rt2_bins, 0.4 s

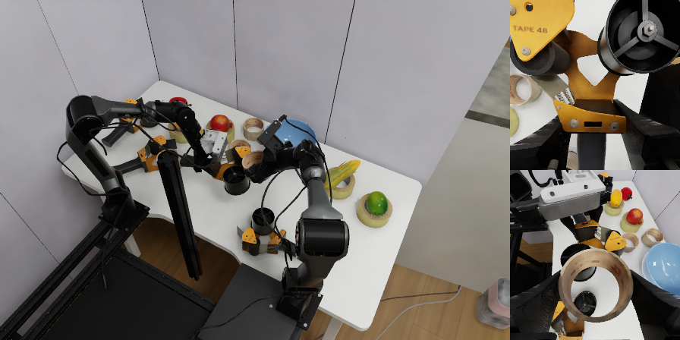R 223 -57 266, 14 72 -68, 98 -18 2, 83. L 223 95 172, 11 -36 -93, -95 -31 1, 54. Camera -435 -399 1144, 56 30 -77, 48 -88 1

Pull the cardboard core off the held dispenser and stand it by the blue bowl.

0 148 134 110 125 132 101 87 108 158 113 135 132 139 178
